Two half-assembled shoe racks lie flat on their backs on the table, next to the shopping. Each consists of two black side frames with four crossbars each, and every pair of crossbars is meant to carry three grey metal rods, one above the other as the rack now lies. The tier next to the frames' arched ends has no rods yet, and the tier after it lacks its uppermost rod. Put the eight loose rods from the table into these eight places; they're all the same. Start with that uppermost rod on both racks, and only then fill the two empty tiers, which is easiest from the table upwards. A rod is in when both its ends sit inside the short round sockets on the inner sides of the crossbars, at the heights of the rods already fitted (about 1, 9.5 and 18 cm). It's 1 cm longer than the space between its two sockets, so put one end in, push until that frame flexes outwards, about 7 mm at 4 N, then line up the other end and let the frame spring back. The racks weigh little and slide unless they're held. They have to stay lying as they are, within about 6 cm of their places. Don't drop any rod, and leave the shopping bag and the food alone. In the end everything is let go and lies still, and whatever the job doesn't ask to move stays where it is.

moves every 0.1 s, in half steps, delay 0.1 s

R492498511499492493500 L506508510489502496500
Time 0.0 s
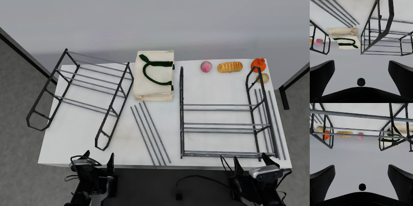C567 R578696272490545589401500488100 L431701275510548587401501511099

R486496522499484486500 L510514519480504491500
R469490549499466468494 L525538541457502483492
R455486571500452454494 L538554559441500475492
R438482594503440440482 L553578574430492473477
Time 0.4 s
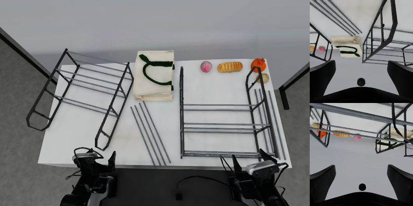C567 R576696276485548587403510477096 L433706278513562577401507512094

R427480604505434432484 L563592580426486473481
R420476614512430427477 L570604584428476481472
R416474616518430425484 L570610584431472492481
R414478620523430424477 L577614581442468498472
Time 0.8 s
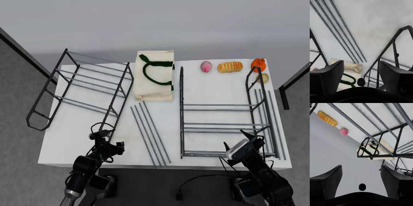C567 R565695292474556578428543445069 L443723289518588543402521497060

R410480619525430425484 L578620579447468505480
R411482622529432425483 L582628579453464511479
R412484625534432425490 L585632578456462515488
R420486614535438432495 L574624565467468514494
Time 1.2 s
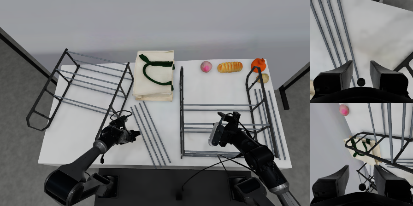C567 R549693314468561572484572432041 L457747302506599509405508471025

R426488603535444439500 L557618549478474511500
R445490575528460456500 L533592527489484508500
R459490555522472469500 L519570515496492503500
R477492531514484483500 L509536509
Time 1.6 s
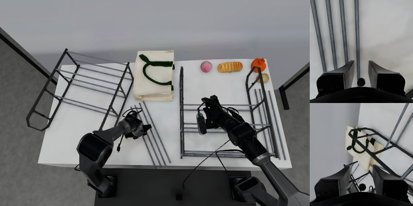C567 R539694328466561572521579443041 L463764307500600499408499460025

R487492516507492490500 L507516508
R493492508505496496500 L504504505
R494492506 L504502502
R495496504 L504502502
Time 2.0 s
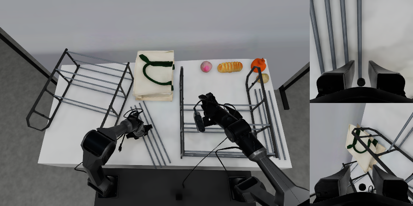C567 R538693329465560572525580446041 L463766308500600500408500460025

R496498503 L504502502
R496498503 L504502502
R498496504
R499496502
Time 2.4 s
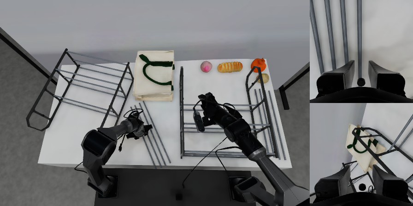C567 R538693329465560572527580446041 L463766308500600499409500460025

hold
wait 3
L498512499
L499524497
L497532496
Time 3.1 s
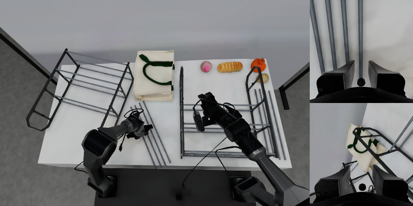C567 R538693330465560572527580447041 L464768309500600500408500460025

L497534494
L495530493
L494524490
L494518490
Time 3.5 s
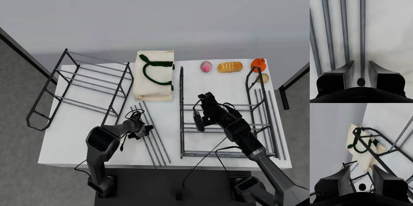C567 R538693330465560572527580447041 L465772309501600501408501460025

L494514490
L494514490
L492518489
L492518489496500503475
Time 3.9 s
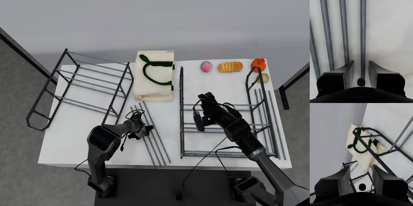C567 R538693330465560572527580447041 L465773309501600501408501460025

L494516490496498503475
L487516486494498503489
L484516484493498505493
L484516484493500505493
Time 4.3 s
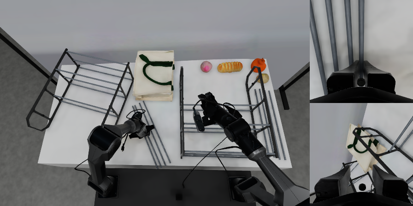C567 R538693330465560572527580447041 L466773310502600503408503460008

L484516482493500505493
L484516482493500505493
L484516482493500505493
L482516483493498505493
L482516483493498505493
L482516483493498505493
L483516482493500505493
L483516482493500505493
L483516482493500505493
L483516482493500505493
L482516483493500505493
L482516483493500505493
L483516482493500505493
L483516482493500505493
L491506491496500503493
L500494500500500500493
L497476501
L496458500
L492420514509510500493
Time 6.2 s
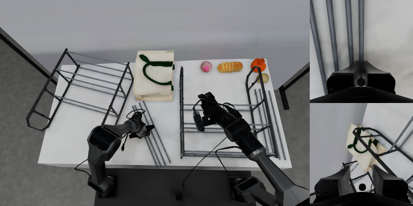C567 R538693330465560572527580447041 L466771311502600504409504460008

L490388527518518501493
L480362549532526504493
L470350568542530507493
R481506501498496499500 L450350580543516510493
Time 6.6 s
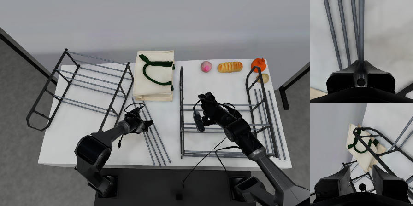C567 R538693330465560572527580447041 L466755316504599515405508469008

R463510501496490500500 L435354585541502509493
R422518501492480498500 L412366586531474501493
R391526500489474496500 L398376588525452491493
R357534495485468494500 L381394588516430479493
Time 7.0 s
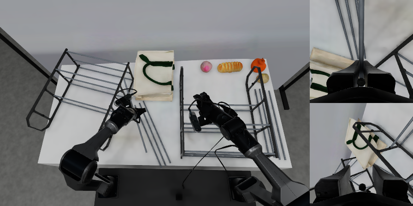C567 R528694330460561568533579448041 L454730333500593538407514467008

R341542491483466493500 L372406585512418470493
R331546488485464494500 L365424581509412462493
R330548485486464492500 L363442580510412457493
R330548485489466494500 L357464579508414456493
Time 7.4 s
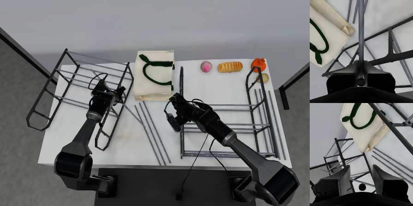C567 R504699330451566557544575451041 L435717347496589544431530434008

R331546483491466495500 L354478580510416457493
R332548482494468499500 L351490581511420458493
R332548482496468500500 L351496581514422458493
R333548475501470503500 L353502577518428459493
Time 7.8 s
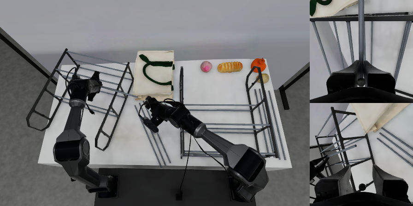C567 R472707328440568543554574460041 L407714364493587549482547414008

R335544469507470504500 L358506573522432460493
R338544459515472506500 L380524558519448469493
R338540455521472507500 L400536546517462477493
R360544469522480510500 L432538529511478488493
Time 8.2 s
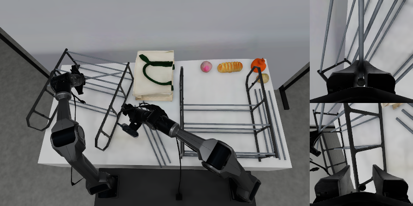C567 R445715323432563537557578474041 L386719373491584553520554418008

R383548484520486513500 L457532520508490493493
R420544500512494511500 L478514511506496497493
R448536515506500510500 L489498508507498499493
R474518513503502506500 L494490503
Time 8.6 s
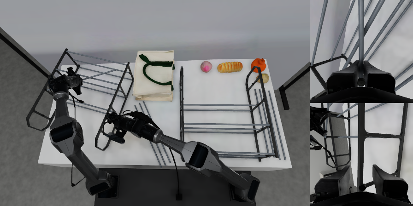C567 R429724320426556537555582485041 L382725376491583555525555420008

R487504507 L495490502
R495498502 L496492498
R496494500 L496492498
R496496498 L496492498
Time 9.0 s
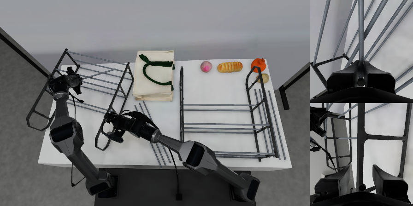C567 R427725322425555538554583486041 L382724376491583556525556421008

R496498498 L496492498
L498494499
L498496499
hold
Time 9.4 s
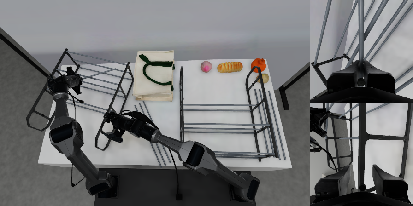C567 R427724322425554538553584485041 L381724376491582556525556421008

hold
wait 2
R486508508500500504500 L498502495500502500493
R473518517502500508500 L498504487500506500493
R467524519502500508500 L495506484500508500493
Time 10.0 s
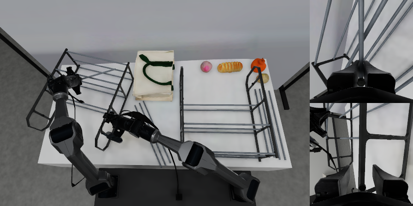C567 R426725322424553538552584486041 L381724375492582556525557421008

R470524518501500507500 L494506481499508502493
R483514511 L495506484499508502493
R494506503 L497506485501508503493
R502502501498500499460 L500504491
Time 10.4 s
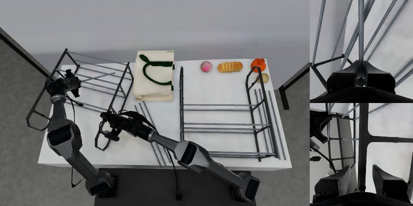C567 R421728325422549539548587488041 L380725372494582556520556420008

R503502499498500499460 L499502497
R503502499498500499475
R502500501498500499486
R502500501498500499486
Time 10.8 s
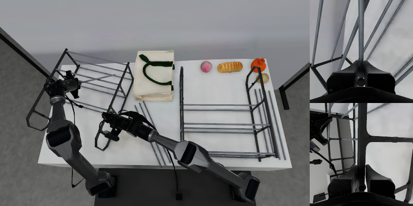C567 R421728325422549539548587487015 L380725371494582557519557420008

R502500501498500499487
R503504499
R503508499
R504512500
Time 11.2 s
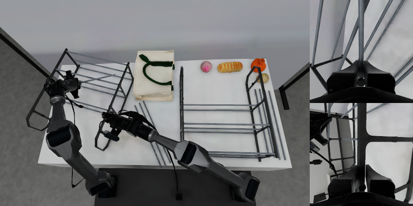C567 R421729324422550539548586486015 L380725371494582557519557420008

R504516500
R504516500
R504518502
R504516502
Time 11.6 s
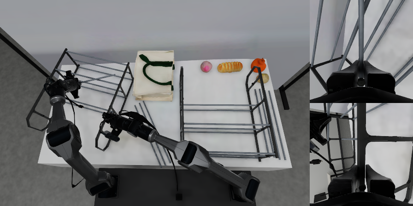C567 R421729324422549539548587486015 L380725371494582557519557420008

R504514502
R504514502
R504514502
R504514502
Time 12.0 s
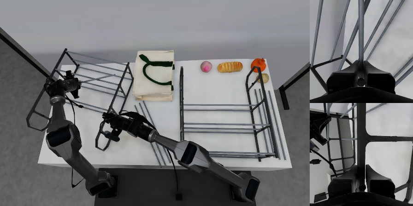C567 R421729324422549539548587486015 L380725371494582557519557420008

R504514502
R504512502
R504510500
R504510500
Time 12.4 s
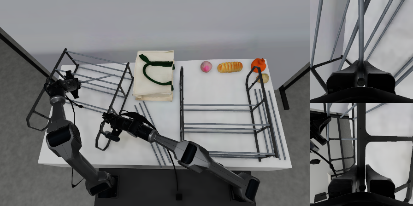C567 R421730324422549539547587486015 L380725371494582557519557420008

R504510502
R502508501
R502508501
R502508501
R502508501
R502508501
R502508501
R502506501
R502506501
R502506501
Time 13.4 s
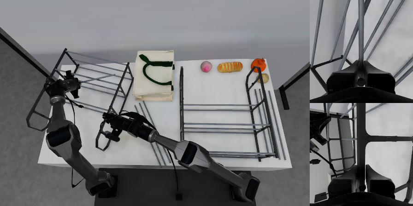C567 R421730324422549539547587486015 L380725371494582557519557420008

R502506501
R503506499
R502506501
R502506501
R502506501
R502506501 L494500499
R502504501 L487500500
R502504501 L485500499
R502506501 L486504497
R502504501 L489508494498504499493
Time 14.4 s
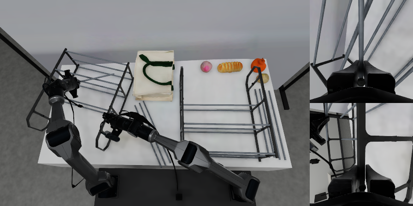C567 R421730324422549539547587486015 L379724372494581558519558421008

R502504501 L488508493
R502504501 L490508493498508504493
R503504499 L493508492498512504493
R502504501 L493506492498514504493
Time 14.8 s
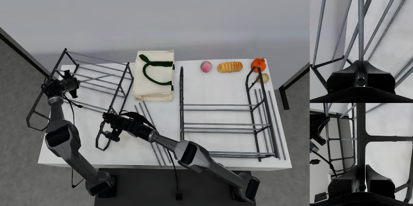C567 R421730324422549539547587486015 L379724372497581558517558420007

R502506501 L494506490500514504493
R502504501 L496506486499514506493
R503504499 L495506484499516506493
R503504499 L493506476500518509493
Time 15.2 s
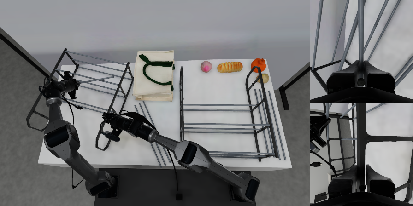C567 R421730324422549539547587486015 L379725370500581558513558419007

R502504501 L489506469501518510493
L488504475502514508493
R500504500 L489502487502508505493
L487498495502502505493
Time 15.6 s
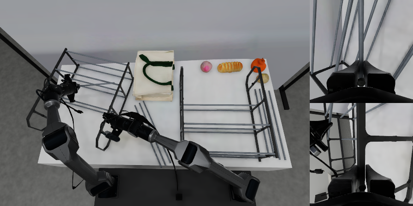C567 R421730324422548539547587486015 L379726367504581558507558419007

L488500498501502507493
L488500498501502507493
L488500498501502507493
L488500498
L489498499
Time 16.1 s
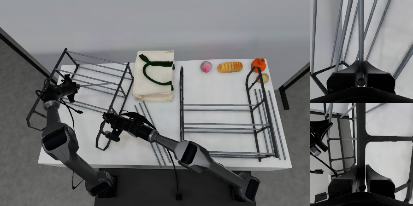C567 R421730324422548539547587486015 L379726367504581558506558419007

L489498499
L491496500
L491496500
L493496501
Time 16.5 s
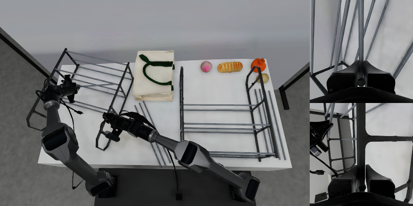C567 R421730324422548539547587486015 L379727366504581558505558419007

L493494501
L493494501
L495494502
L495494502
L495494502
L495494502
L496496503
L496496503
L496496503
L497496501
L497496501
L499496502
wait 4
L495500488501508498493
R501502498 L491504475502516496493
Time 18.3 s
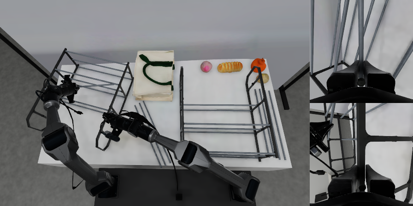C567 R421730324422548539547587486015 L378727366503581558504558419007

R503502499 L487504466503522499493
L488506459502524501493
R503504499499500497490 L489508462502524501493
R503504499 L486508463502522501493
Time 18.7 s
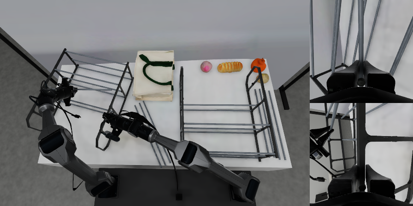C567 R421730325421547539546588487015 L376726361510580559497559420007

R504504500 L486510467504520502493
R504504500 L485510469503518504493
R503504499 L486512476504514505493
R503504499 L489512483505510503493
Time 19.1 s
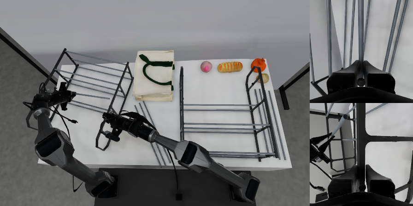C567 R421730325421547539546588487015 L375727355517580557485560421007

R504504500 L490508490504506502493
R504504497 L491506495
R505504498 L493504501
R505504498 L494502503
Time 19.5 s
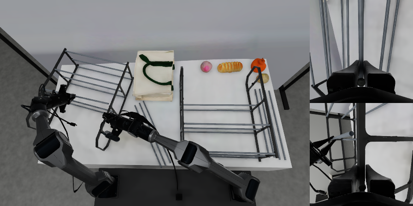C567 R421730325421547539546588487015 L374728353518580557481560422007

R505504498 L494502503
R505504498 L494502503
R505504498 L494502503
R505504498 L494502503
R505504498 L494502503
R505504498 L494502503
R505504498 L494502503
R505504498 L494502503
R505504498 L494502503
R505504498 L494502503
R505504498 L494502503
R504504497 L494506503504498500493
R505504498 L493508501
R505504498 L493510501505500503493
R505504498 L492508502
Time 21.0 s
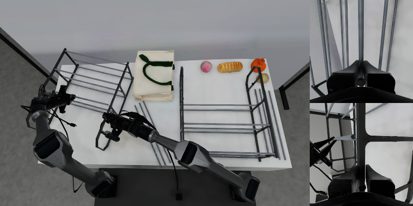C567 R421730325421547539546588487015 L374728353518580557479560423007

R505504498 L494506503
R505504498 L494504506
R504502497 L504504505503496499493
L512504502504498497493
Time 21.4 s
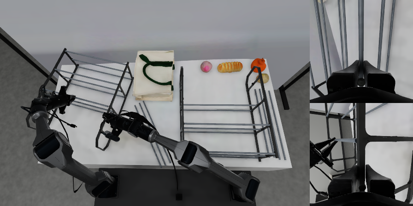C567 R421730325421547539546588487015 L374729352518580557478560423007

R503500499 L520504502
R501498498 L527504501503498495493
L526502503502498492493
L522500505502498492493
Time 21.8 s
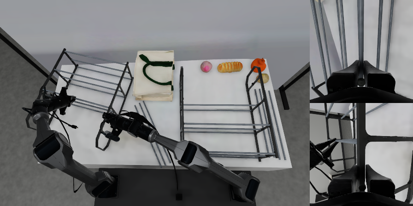C567 R421730325421548539546588487015 L375730351516580558476560423007

R502498496 L521500507502498492493
L521500507502498492493
L519500506502498492493
L519498508502500492493
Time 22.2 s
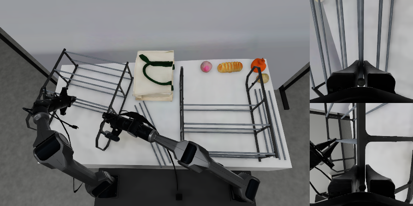C567 R421730325421548539547588487015 L375730351516580558477560423007

L519498508500500491493
L518500505499500493493
L516500504499500493493
L512500502
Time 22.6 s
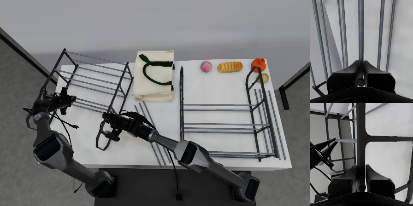C567 R421730325422548539547587487015 L375730351516579559478561424008

L511502501
L511502501
L507504499
L505504498
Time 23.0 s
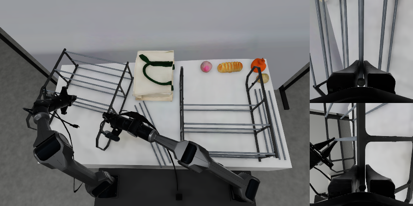C567 R421729325422549539547587486015 L376729352517579559479562424008

L505504498
L505504498
L505504498
L504504497
L504504497
L504504497
L504504497
L503502499
L503502499
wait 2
L501504498501500503493
L500506500
L500510500500500504493
L500510500
L498512499501500507493
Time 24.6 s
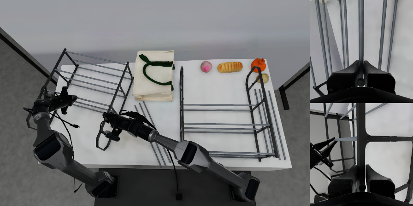C567 R421729325422549539547587486015 L376729352517579559479561424008

L498514499502500508493
L498510499502500505493
L496504498499500502493
L496502500
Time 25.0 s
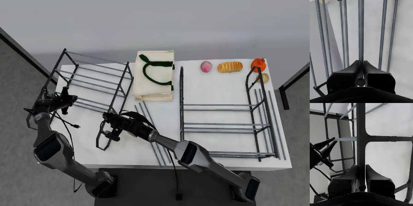C567 R421730325422549539548587486015 L377729352517579559479562424008

L496500500498500499493
L496500500
L496500500
L496500503
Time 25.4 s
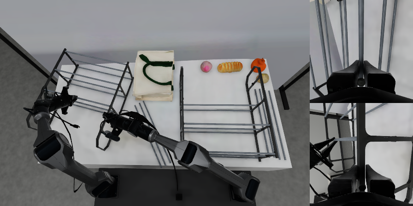C567 R421730325422549539548587486015 L377729352518579559479561424008

L497500505500496500493
L497500505
L497500505
L497500505
L497500505
L497500505
L497500505
L497500505
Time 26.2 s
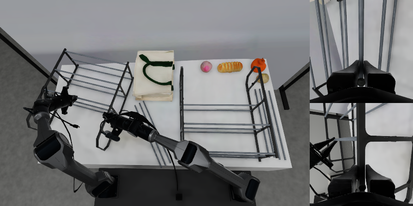C567 R421730325422549539548587486015 L377729352518579558479561424008

L497500505
L498500504
L496500503
L496502503
L496500503
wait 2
L496502500
R500490500
R500480500
R500482500502500501526
